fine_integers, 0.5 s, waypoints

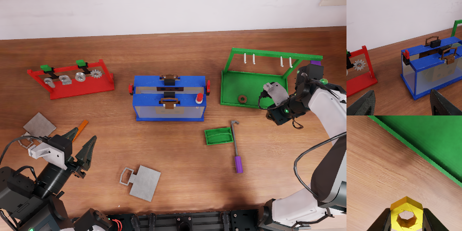R 337 -328 64, 15 10 -98, 46 -89 -2, 27. L 232 251 249, 88 -43 -20, -44 -90 -1, 50. Camera 72 27 797, 35 -1 -94, -4 -100 0
33734,-32756,6421,-29829,-7294,-2689,2653,23188,25087,24929,21844,-5181,17841,4979

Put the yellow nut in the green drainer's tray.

40288,-20848,6532,-29747,-8348,-2694,0,23195,25095,24948,21848,-5184,17855,4970
